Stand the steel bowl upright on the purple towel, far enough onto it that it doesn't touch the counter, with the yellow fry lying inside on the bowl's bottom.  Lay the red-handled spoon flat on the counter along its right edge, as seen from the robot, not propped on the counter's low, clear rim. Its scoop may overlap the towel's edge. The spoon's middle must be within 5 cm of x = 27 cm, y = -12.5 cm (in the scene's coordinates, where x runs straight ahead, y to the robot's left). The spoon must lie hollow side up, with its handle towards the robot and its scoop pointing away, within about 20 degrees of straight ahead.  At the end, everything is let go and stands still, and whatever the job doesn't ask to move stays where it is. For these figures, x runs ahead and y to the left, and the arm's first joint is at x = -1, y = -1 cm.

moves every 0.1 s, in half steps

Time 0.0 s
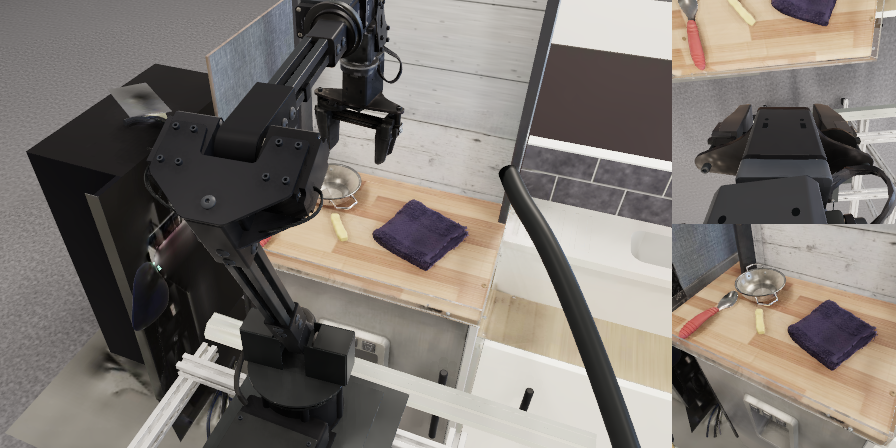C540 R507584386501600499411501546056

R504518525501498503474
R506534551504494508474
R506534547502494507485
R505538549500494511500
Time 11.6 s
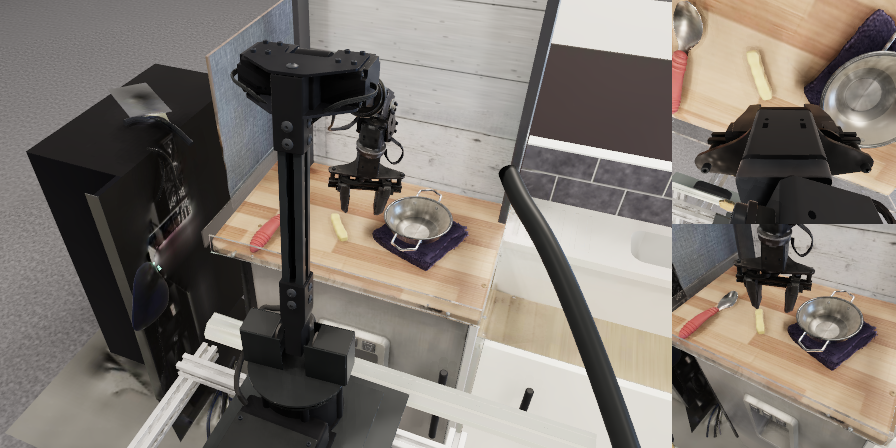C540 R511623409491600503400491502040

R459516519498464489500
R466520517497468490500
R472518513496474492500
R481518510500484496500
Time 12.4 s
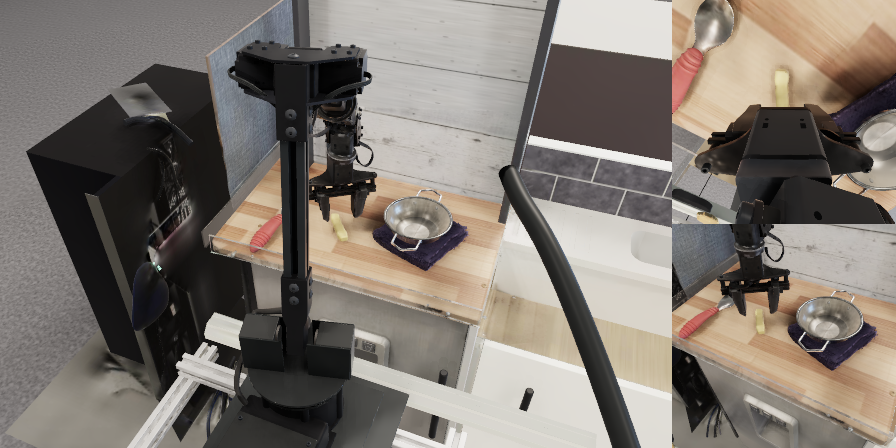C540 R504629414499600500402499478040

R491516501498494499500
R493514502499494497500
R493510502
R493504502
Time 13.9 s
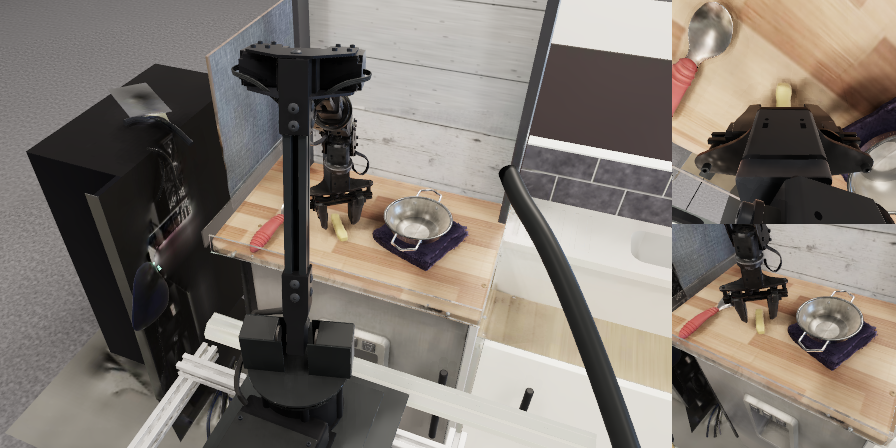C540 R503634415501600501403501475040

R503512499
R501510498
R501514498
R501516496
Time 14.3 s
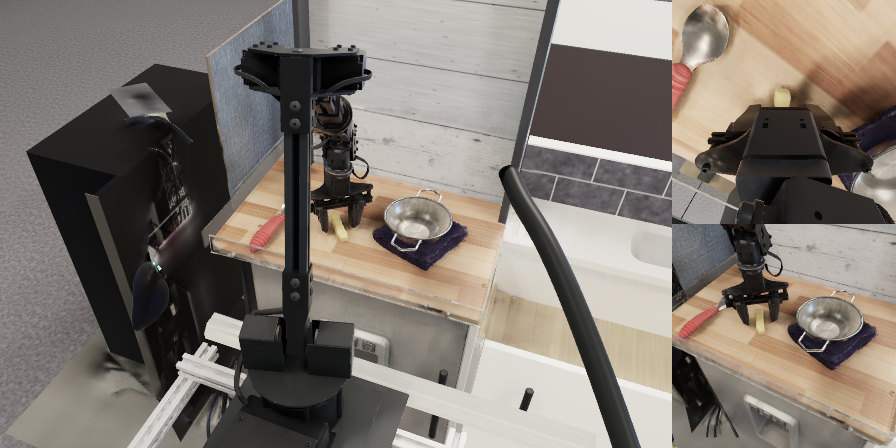C540 R503636416501600502403501475040

R500516494
R500508496499500502460
R500506496499500502460
R501504496497502501474
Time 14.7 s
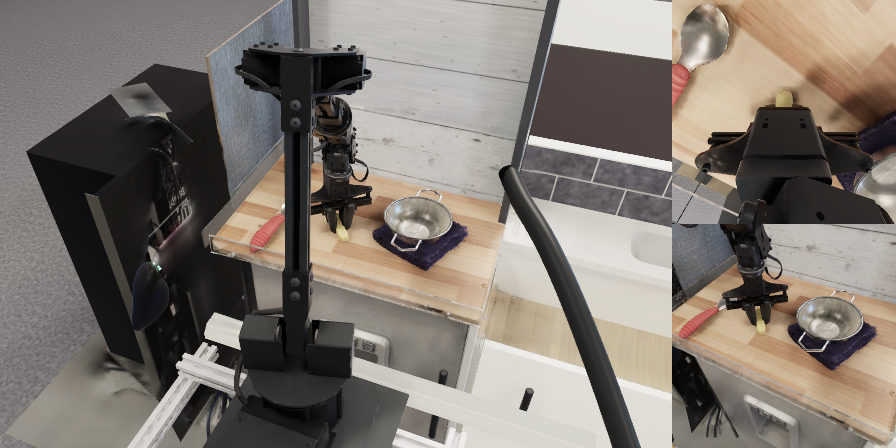C540 R503637416501600502403502474013

R502504494497502501488
R502506494497500501488
R500506494497500501488
R501504496
R500504496
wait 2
R503470499
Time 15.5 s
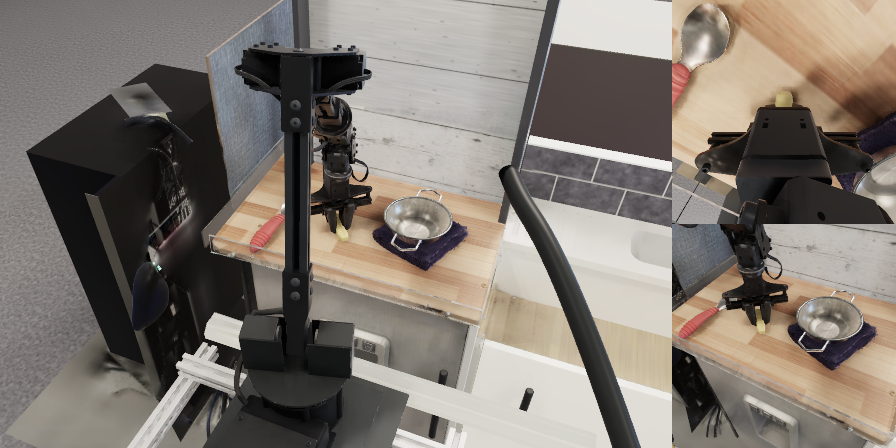C540 R503637416501600501404501474013

R505440498
R530426499
R559422503509502499490
R574442498507504498490
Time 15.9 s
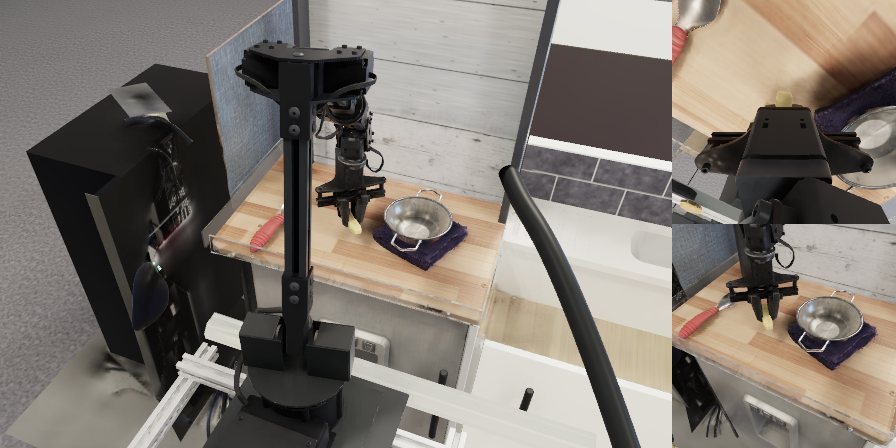C540 R509629411499600495404498472013

R577456499508504496490
R569466498507504498490
R563472498507504498490
R555478497505504498490
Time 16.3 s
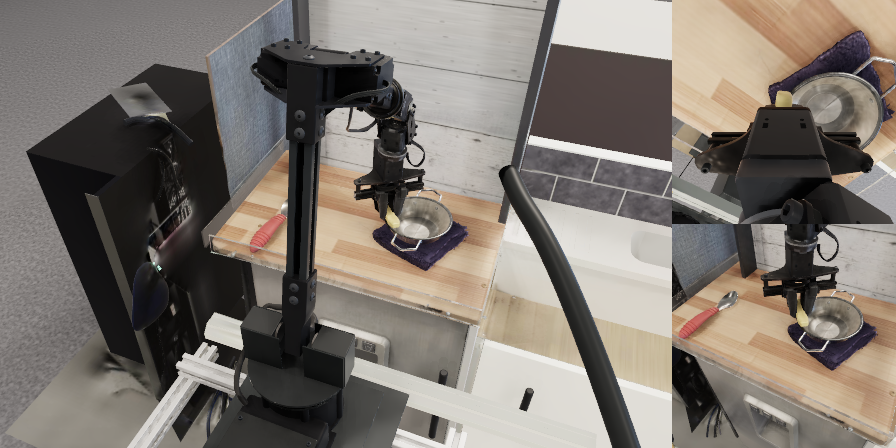C540 R522625410499600496404498473013

R547480500505504498490
R538484501
R532484501
R525490503
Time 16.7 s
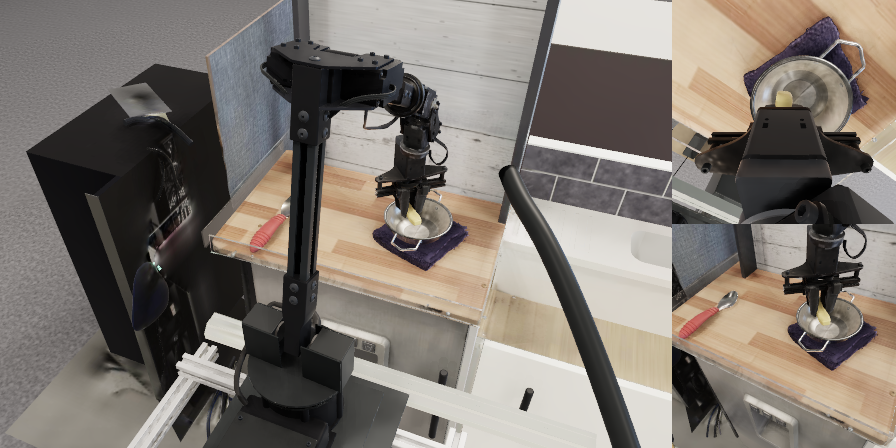C540 R528624409500600498404500473013

R518496503
R513500505
R514500503
R516502504
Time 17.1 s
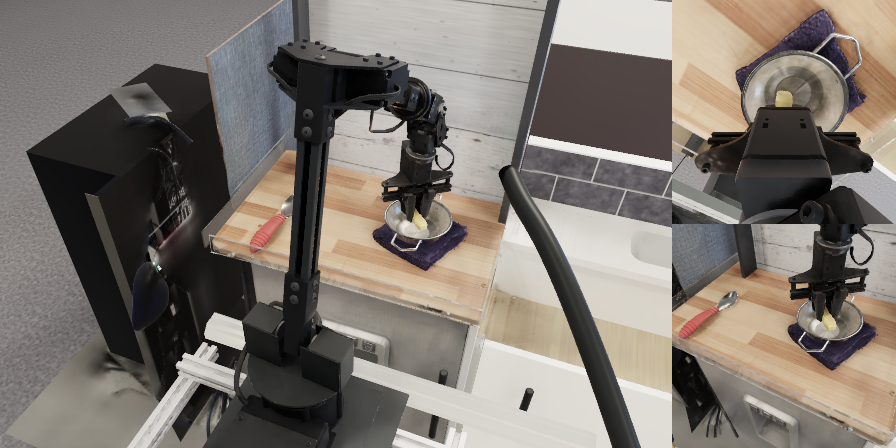C540 R530625408500600497404499473013

R515500506
R511496506
R506492507
R506488507
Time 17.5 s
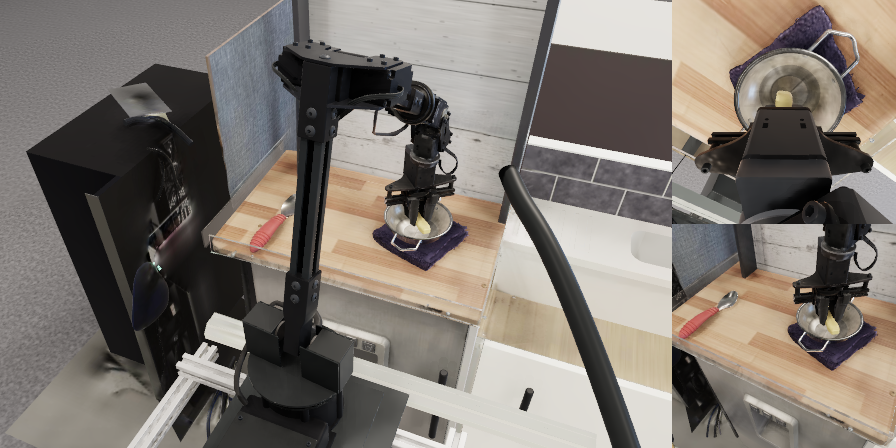C540 R531627408499600497404498474013

R506488507505502498490
R506488507
R506490507
R504490506
R502494505
R501496503
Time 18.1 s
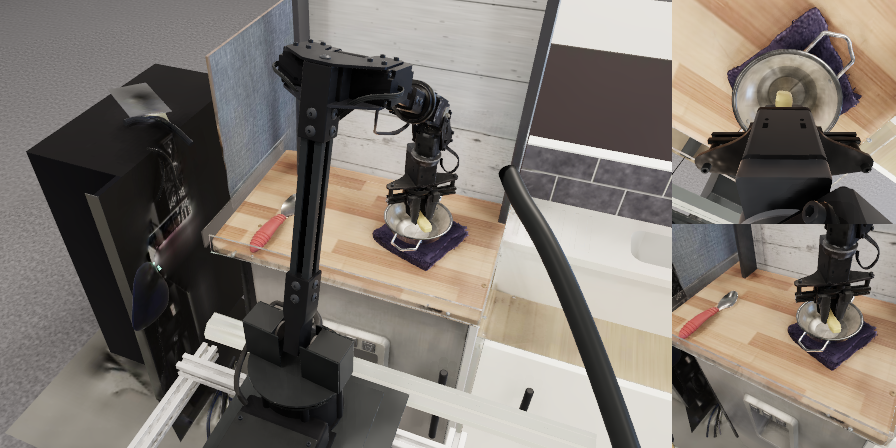C540 R531626408500600497403499474013

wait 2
R497514501
R496524500
R493526497
R491526496
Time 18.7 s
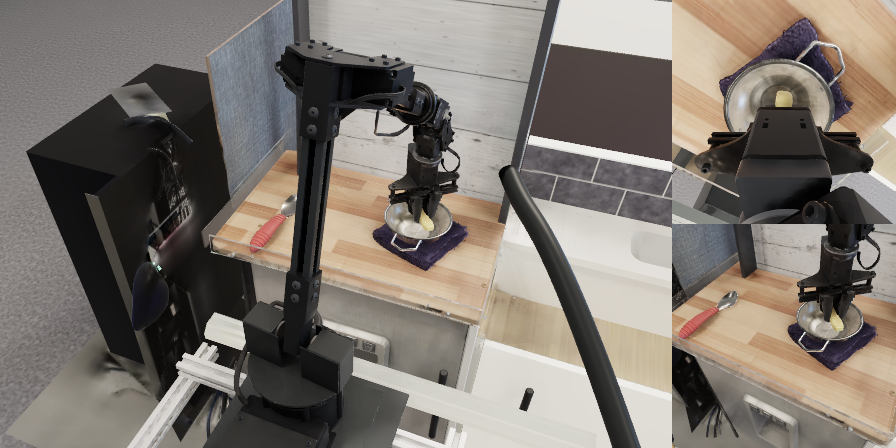C540 R533628410502600502403503474013

R491522496
R491516495
R493516495
R493518495
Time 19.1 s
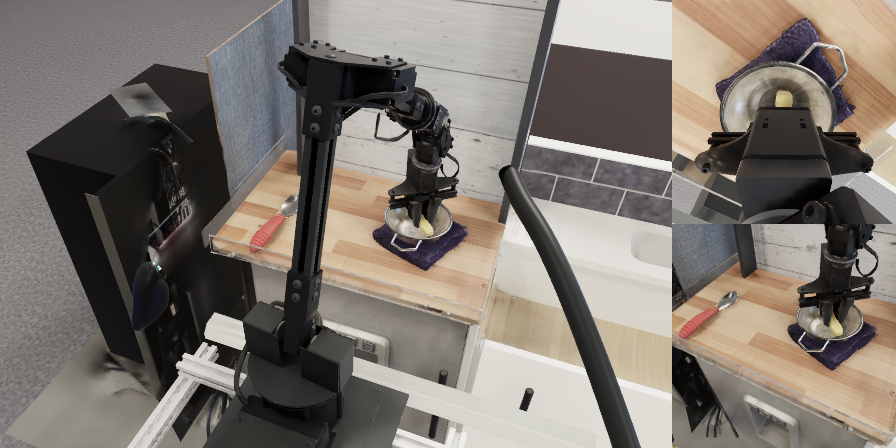C540 R533630410502600502403503475013

R493522495
R493520495
R493514495497498503514
R493508495497498501510
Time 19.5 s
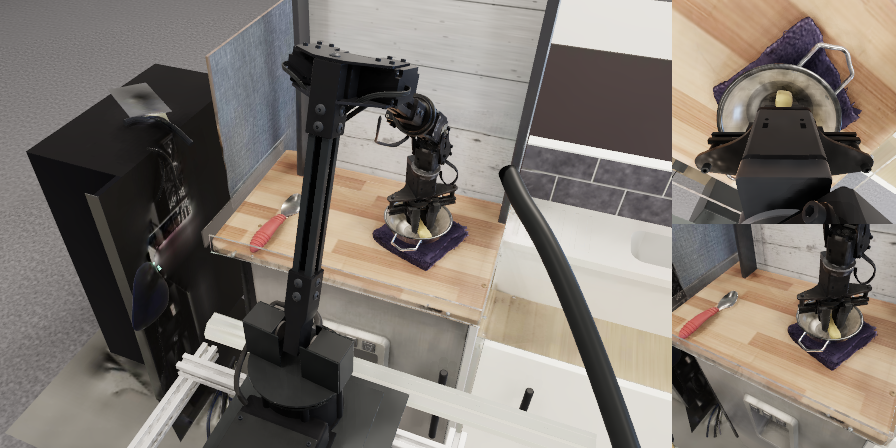C540 R532632410502600502403502475018

R493506495497498501507
R493506495
R493506495
R493506495
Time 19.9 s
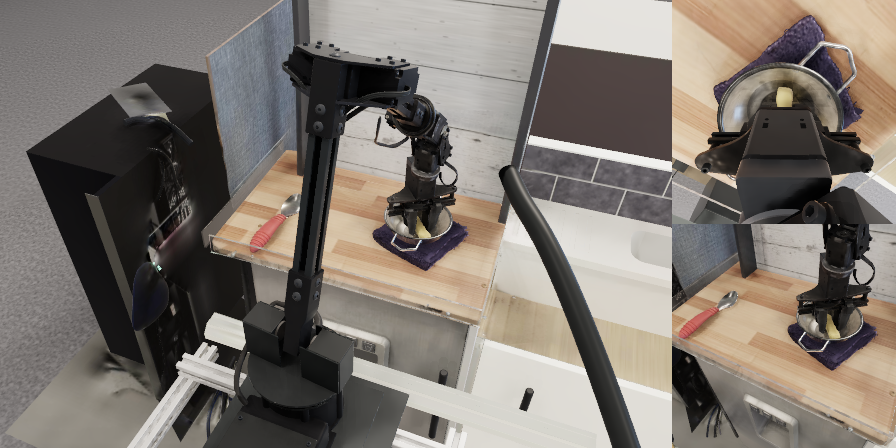C540 R532633410501600501403502475021

R494504498
R496502499
hold
hold
hold
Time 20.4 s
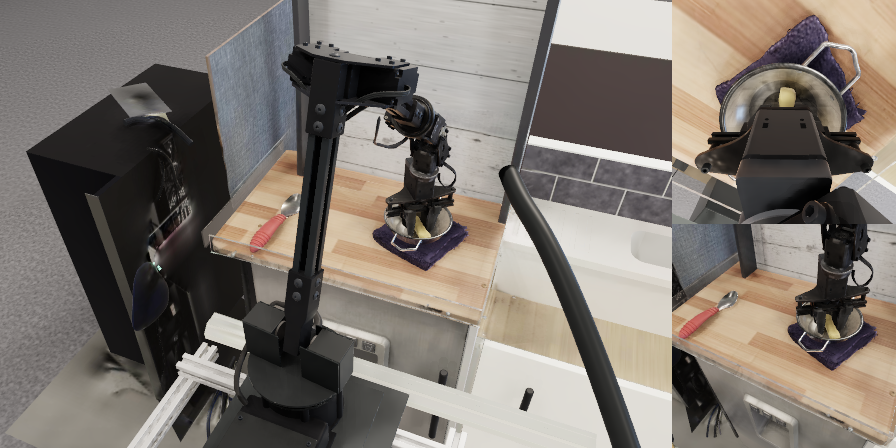C540 R532633410501600501403501475022

R500466500
R500432500
R486428503501506498500
R474434507505512498500
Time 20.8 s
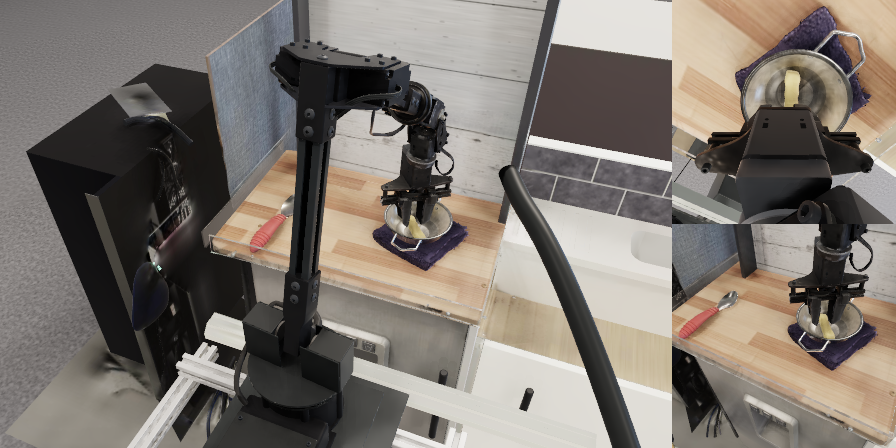C540 R528626408498600497403498477022

R451460511503518497500
R436480510503526497500
R441490508503518499500
R442496506501520498526
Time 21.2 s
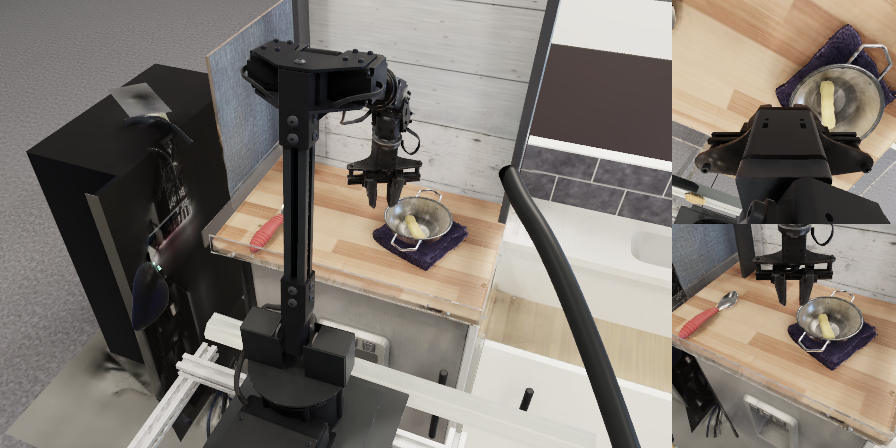C540 R517621411499600499400499494027

R438502505501526498526
R442500506501520498515
R442500506501520498500
R436500506503524497500
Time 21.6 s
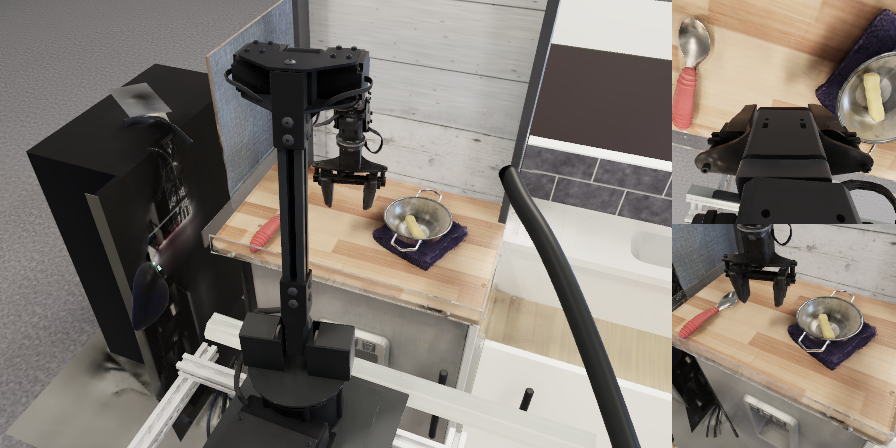C540 R504623412499600498401500513047

R440500505503518499500
R440500505503518499500
R437502508503526499500
R442504506501520498500
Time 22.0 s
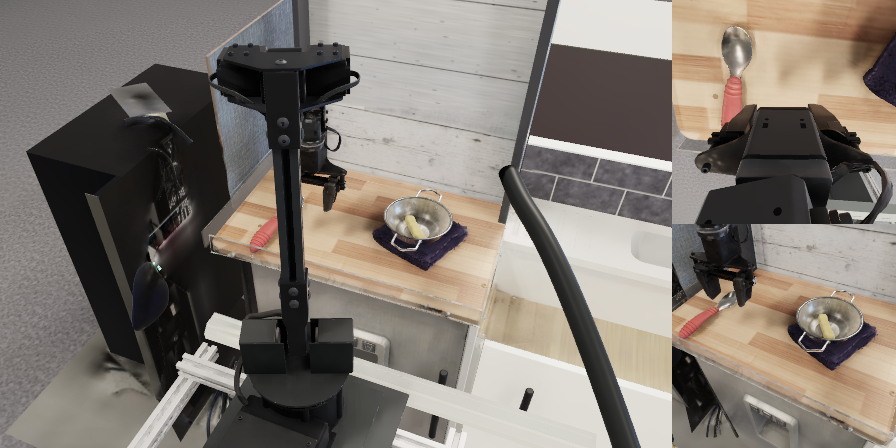C540 R491623413499600499405500530047

R449506506501516498500
R452508508503518499500
R457510505501514498500
R466508504501512498500
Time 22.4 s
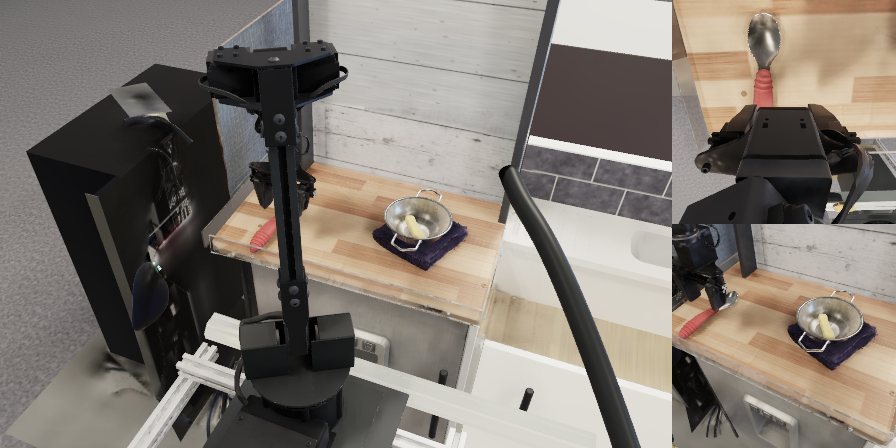C540 R483625413500600499409500540047

R479504505501508498500
R487508506
R491512507
R493510508503502499500
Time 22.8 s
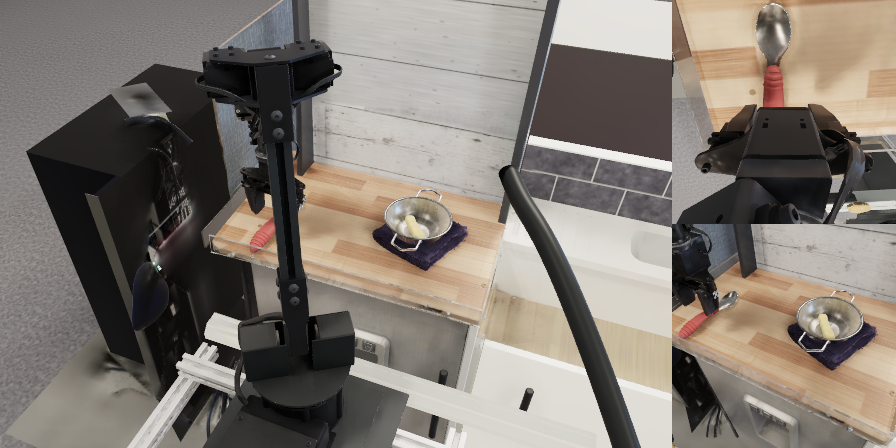C540 R479628413500600498410501544047

R493510506
R493510506503502499500
R494510504
R495510502501502498500
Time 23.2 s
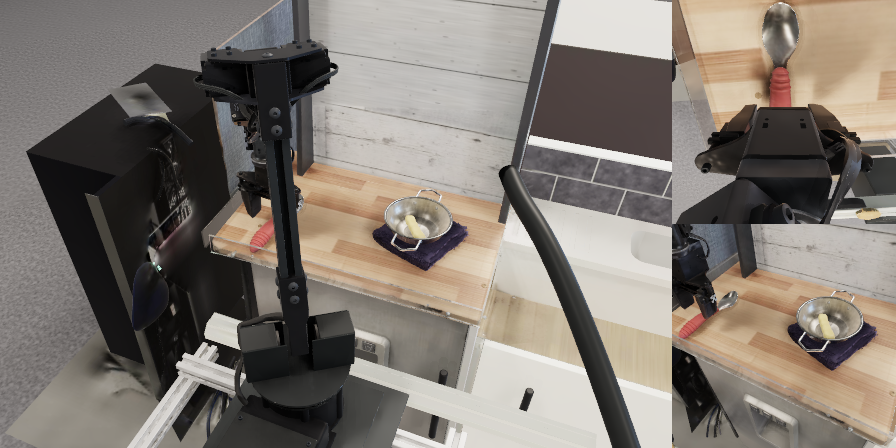C540 R478630413500600499411501545047

R496504505
hold
R502498505
R503498503
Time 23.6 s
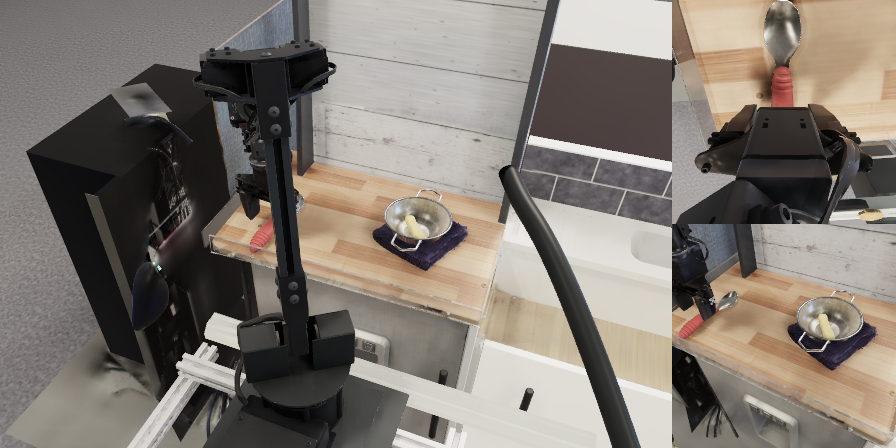C540 R477631413501600498411501545047

R503498503
hold
hold
R501510503
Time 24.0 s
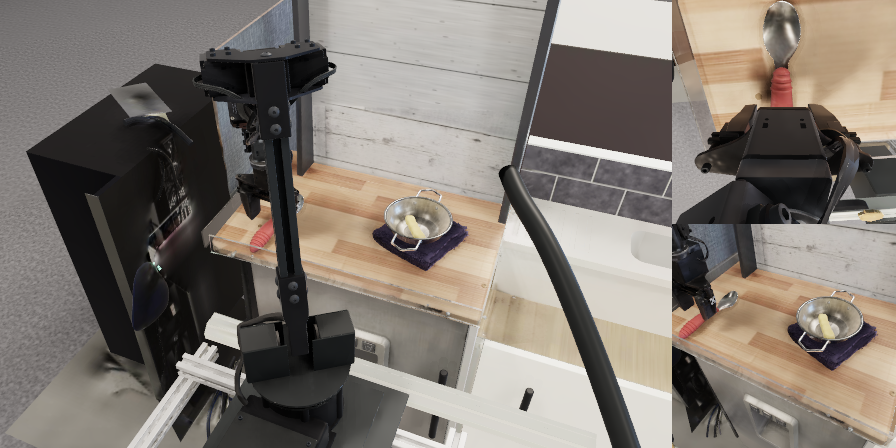C540 R477631414501600499411502545047

R501520503
R503522499
R503518499
R504512500
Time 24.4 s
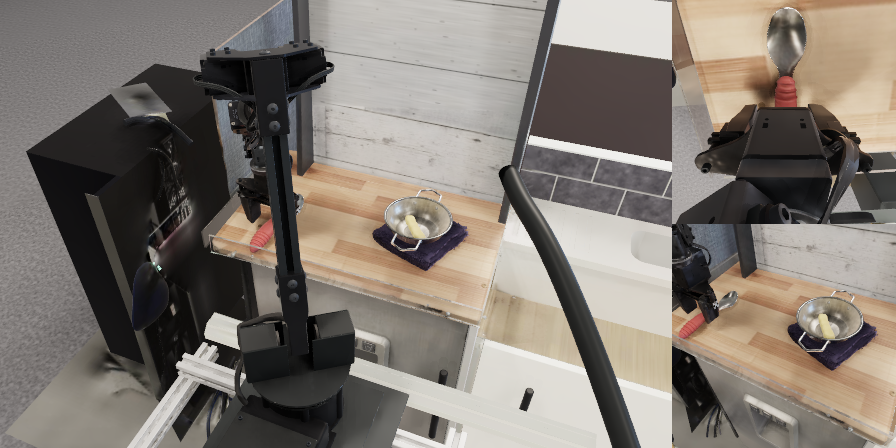C540 R477634415501600500411501545047

R504512500
R503514499
R503516499
R503512499
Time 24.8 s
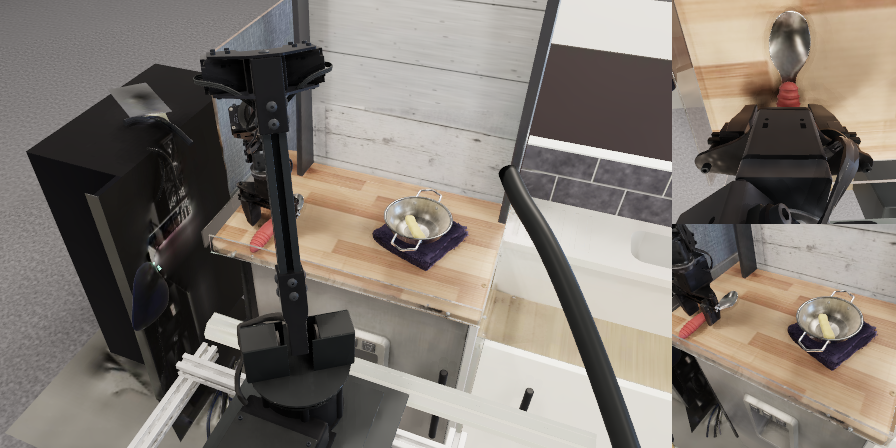C540 R477636416501600501411500545047

R503506499497502501460
R503502497497502501460
R501502498500500500466
R501500498500500500479
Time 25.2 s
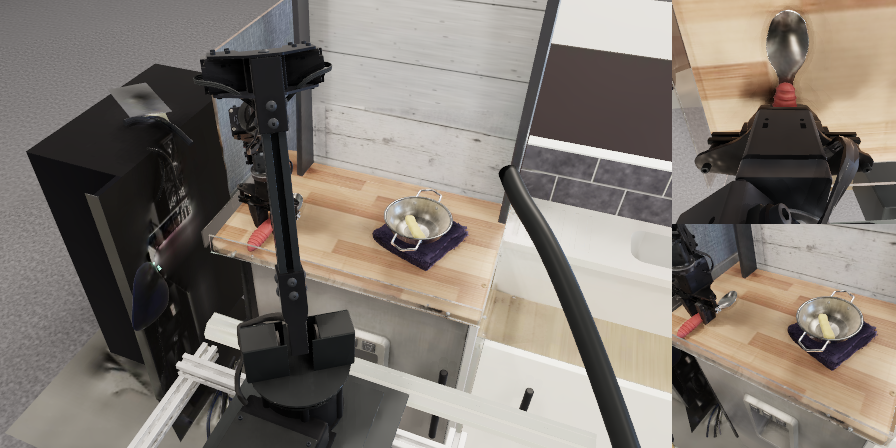C540 R477637416501600501411500545021

R501502498500502500479
R501502498500502500479
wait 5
R503464499
R505430498
R527422491500498500490
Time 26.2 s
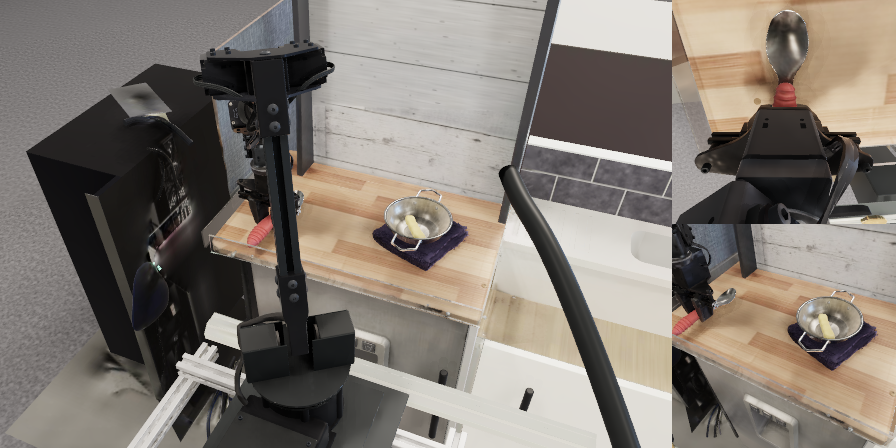C540 R478631413502600497411503545021

R552422487
R566452482504498501490
R572474480
R570488477
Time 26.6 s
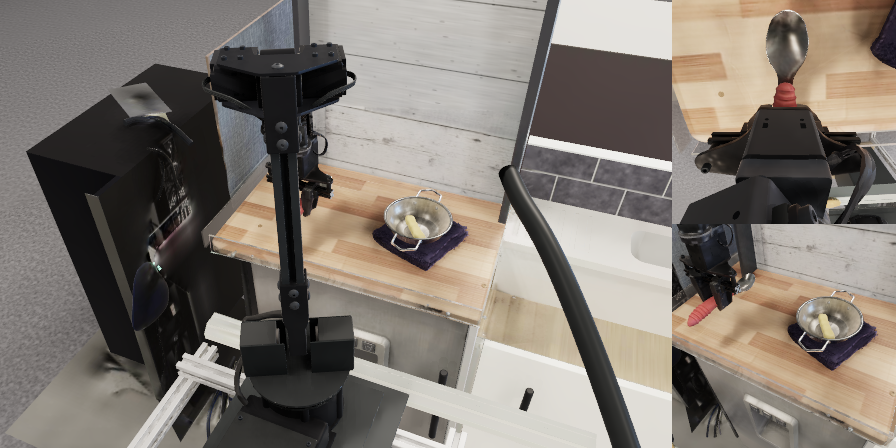C540 R491623409502600499410502544021

R570488477502500501490
R569490477
R569492477502500501490
R568494478
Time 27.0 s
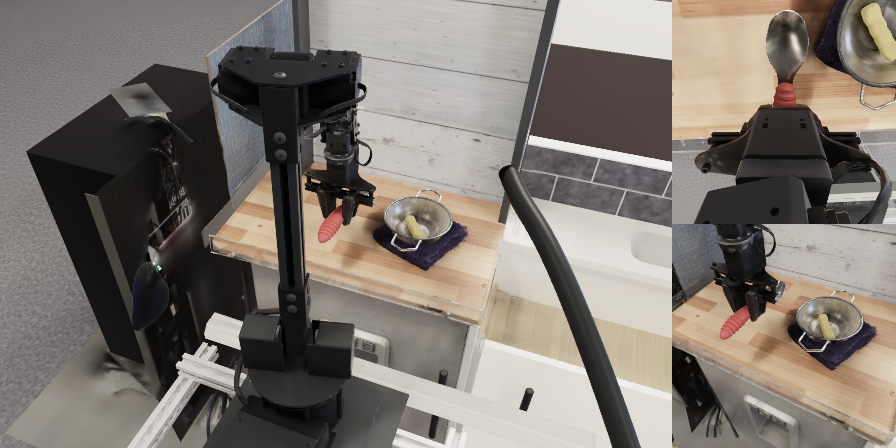C540 R504623404501600497409502542021

R570492479504500500490
R569492477
R570492477
R570494477502500501490
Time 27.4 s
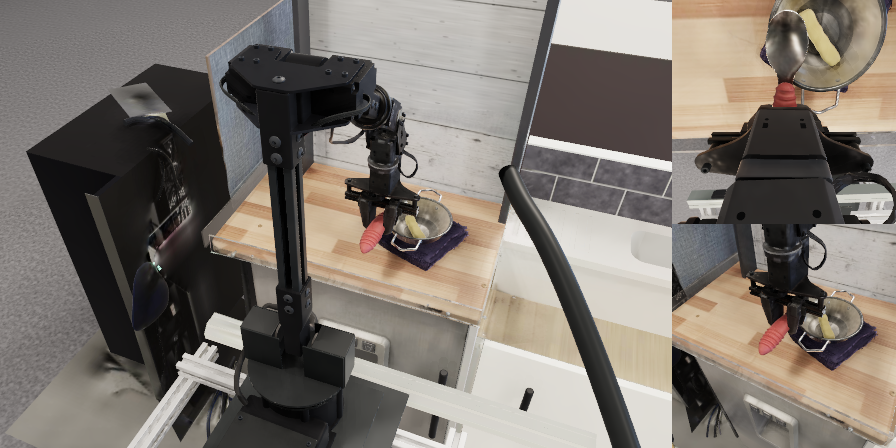C540 R518623399501600498408502540021

R568494478
R570494477
R571494475503500499490
R570496477
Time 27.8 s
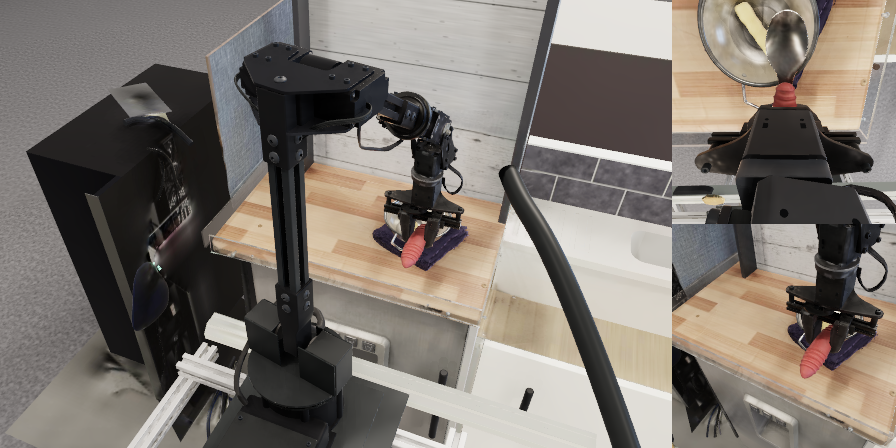C540 R530623392501600498408501539021

R569510481502500501490
R565522481
R556524482
R535526492
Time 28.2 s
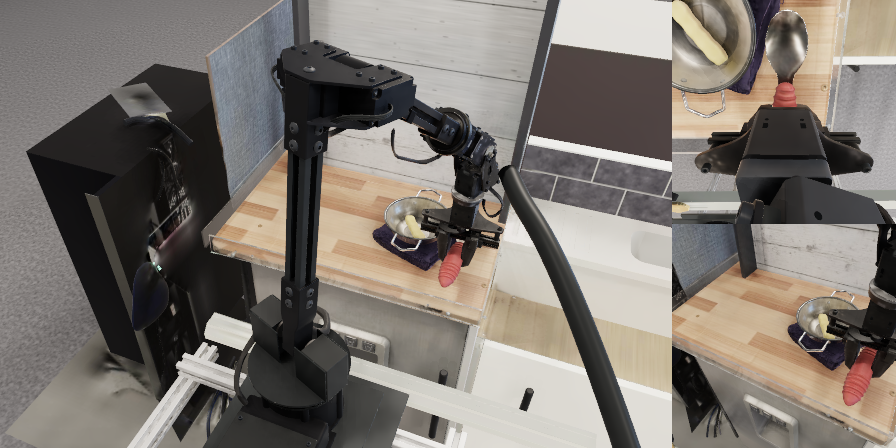C540 R541627388499600497408501539021

R519530501
R509528504
R509524499
R509518499
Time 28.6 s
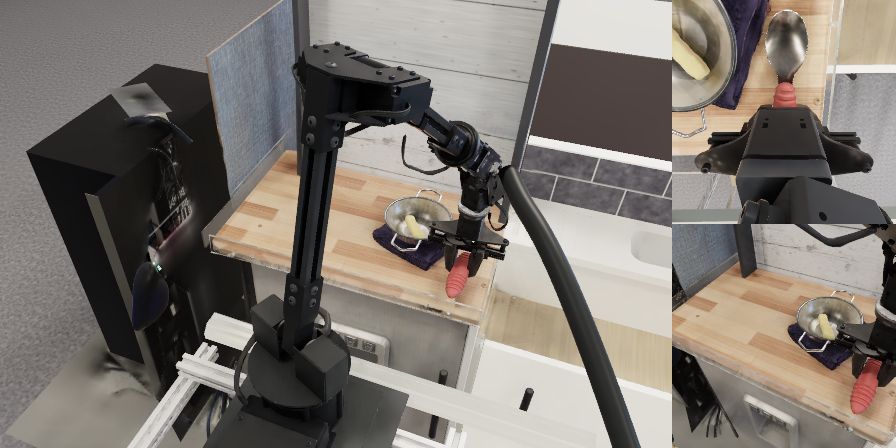C540 R544632388501600499408501539021

R506510500
R503508503
R505510504
R503512503
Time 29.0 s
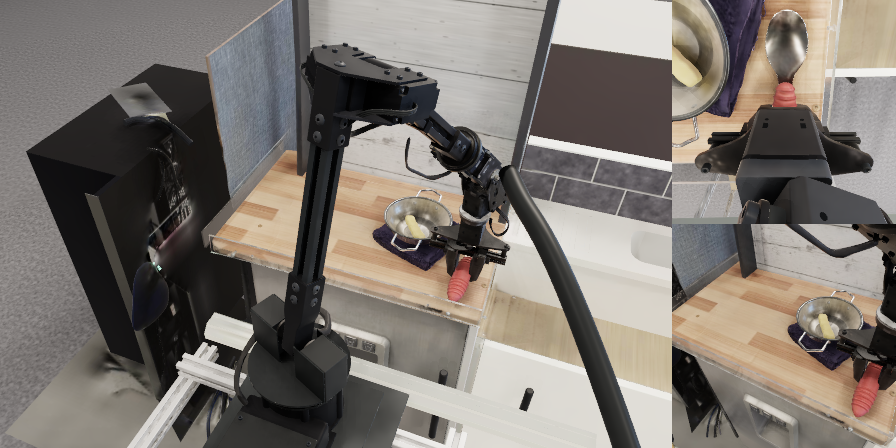C540 R544635389501600499408501539021

R504512501
R504510501
R502506501502498501514
R502500501503498499512
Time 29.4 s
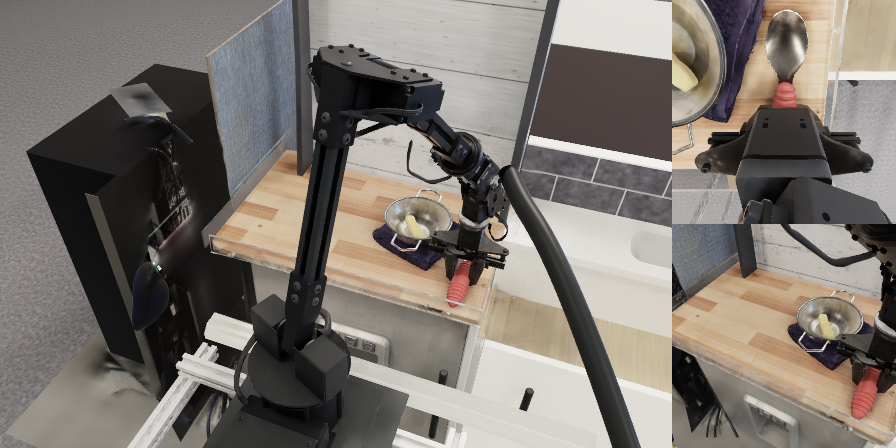C540 R544637389501600500408501538026

R502498501501500498510
R504498501
R504496501
R504496501
R504498501
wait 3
R500464500
R498432499
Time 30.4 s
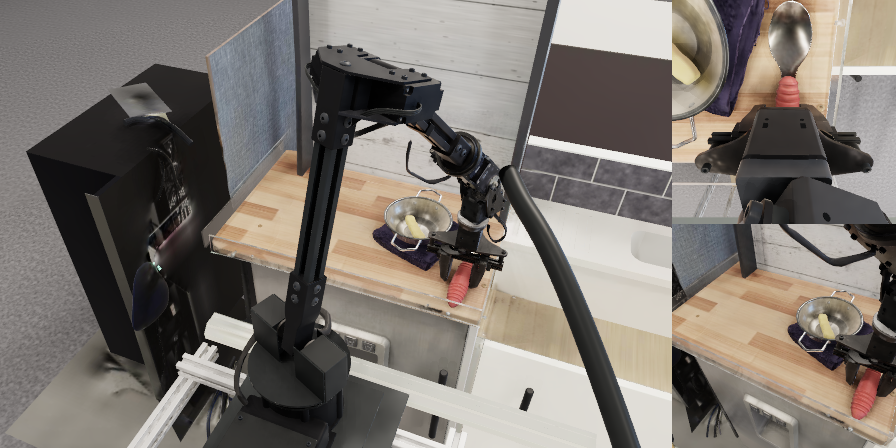C540 R543634388498600498408499538032

R484412496
R471406493
R457406488
R450412486
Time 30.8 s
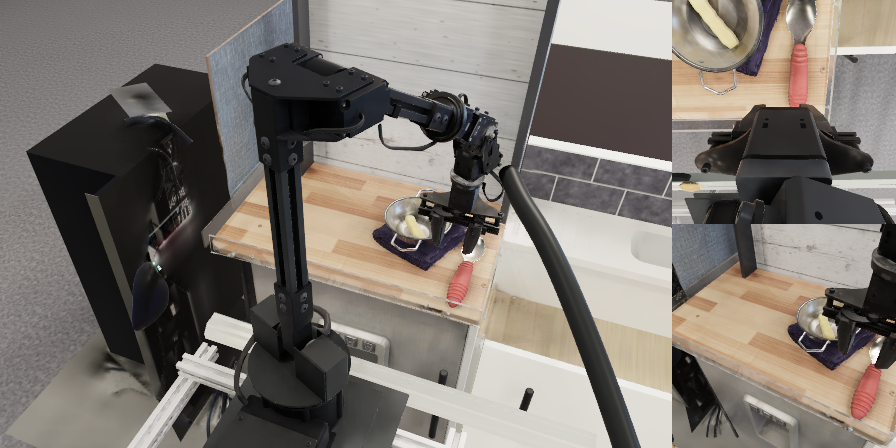C540 R537616385499600499408500540032

R446418484
R447422482
R469454491
R489484500
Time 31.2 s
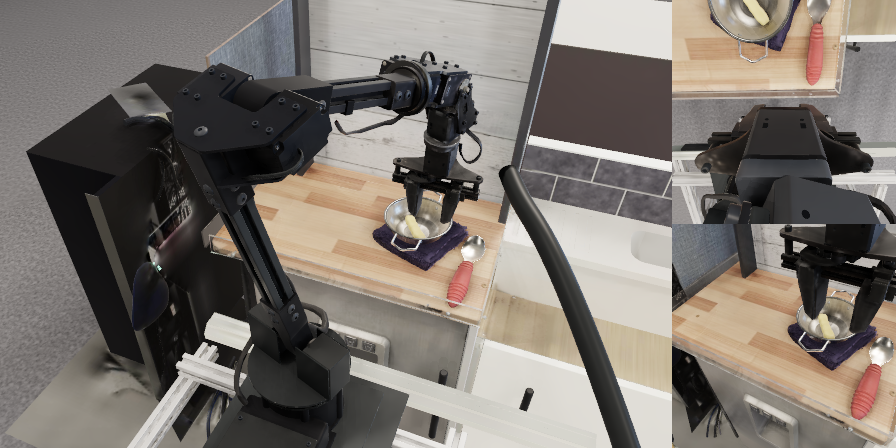C540 R530603383501600501408500539032

hold
hold
hold
hold
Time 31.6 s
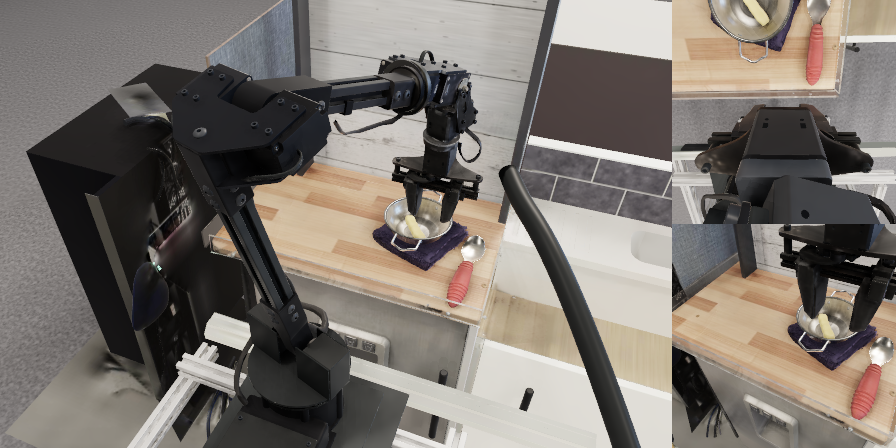C540 R530603383501600501408501539032

hold
hold
hold
hold
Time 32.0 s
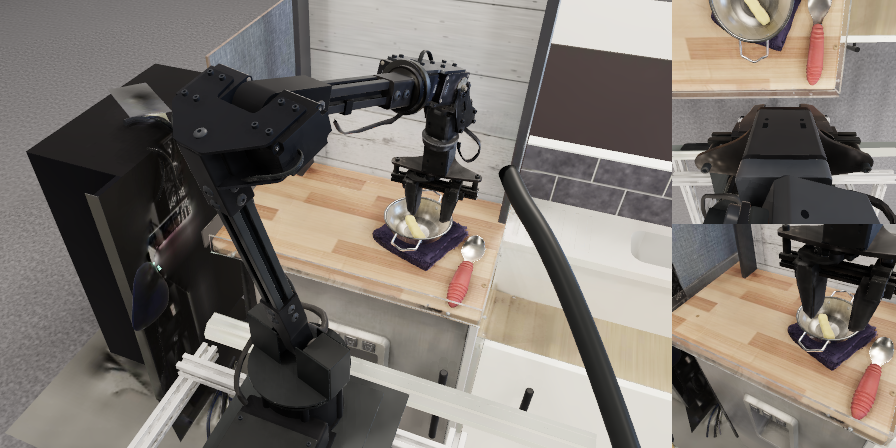C540 R529603383501600501408501539032

hold
hold
hold
hold
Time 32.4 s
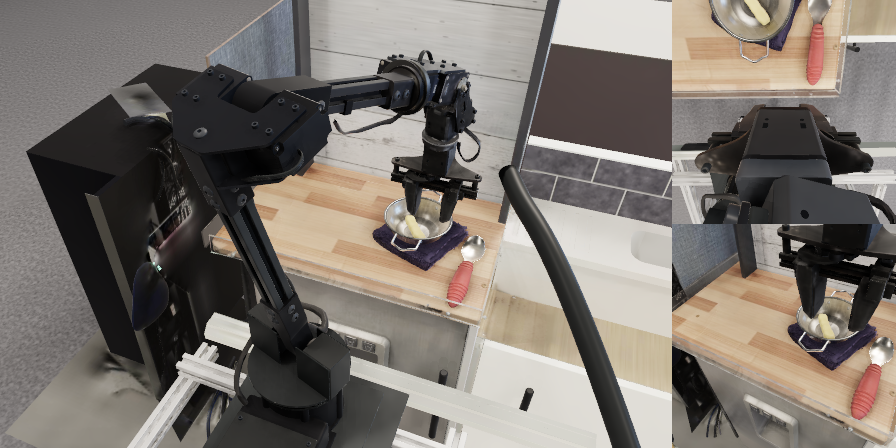C540 R529603383501600501408501539032

hold
hold
hold
hold
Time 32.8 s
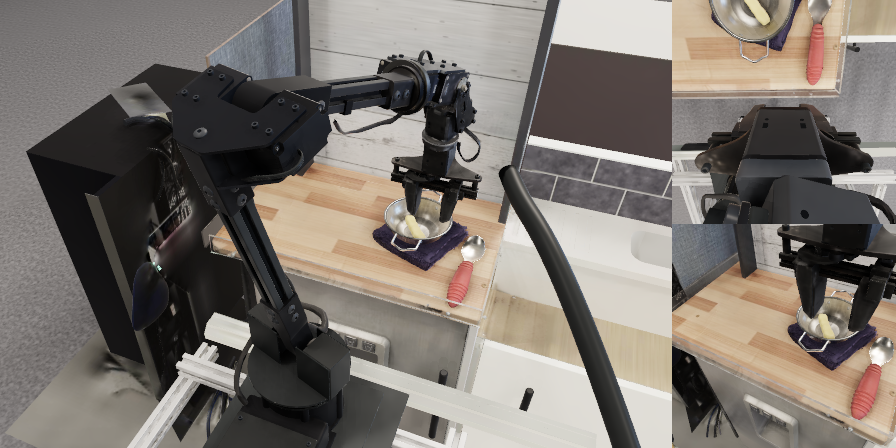C540 R529603383501600501408501539032

done
